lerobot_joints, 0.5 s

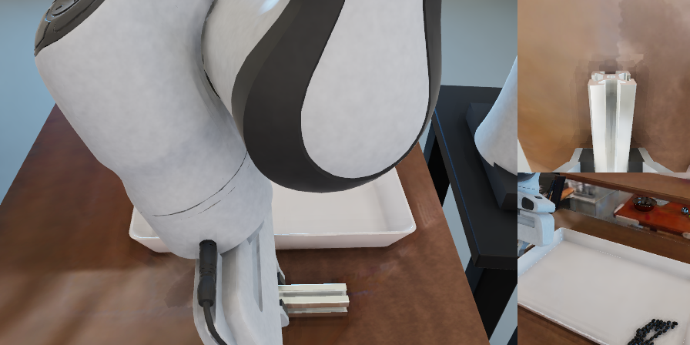R joints 21 24 13 -144 10 146 63, 294 234 17, -39 -4 -92, 10 -99 0, 20. Camera 291 523 398, 5 -76 -65, -100 -7 1
{"j1.pos": 21.4, "j2.pos": 24.2, "j3.pos": 12.5, "j4.pos": -143.7, "j5.pos": 10.4, "j6.pos": 146.4, "j7.pos": 63.0, "grip.pos": 26}

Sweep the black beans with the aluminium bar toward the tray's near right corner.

{"j1.pos": 20.7, "j2.pos": 13.7, "j3.pos": 13.7, "j4.pos": -147.2, "j5.pos": 12.6, "j6.pos": 140.1, "j7.pos": 63.1, "grip.pos": 55}
